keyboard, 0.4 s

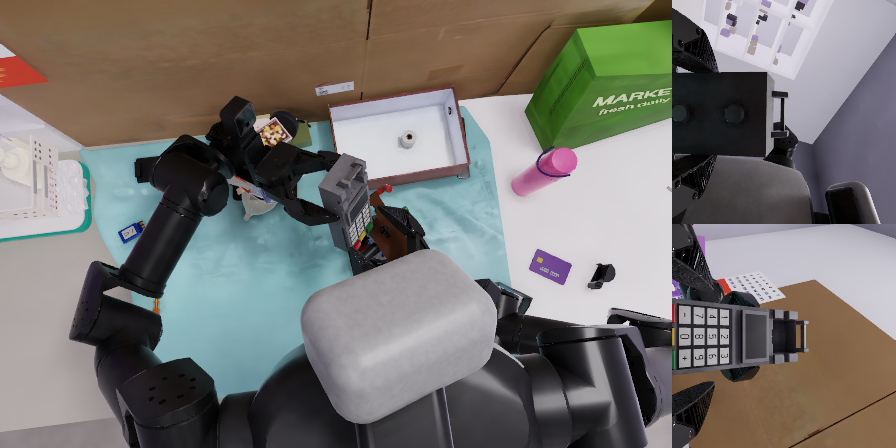R 45 802 127, -70 -39 60, 53 28 80, 88. L 23 754 159, 84 -33 -43, -52 -29 -80, 72. Camera 1116, 0 99 16, 100 0 0

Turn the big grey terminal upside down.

R> a10 r6 w9 L> x41
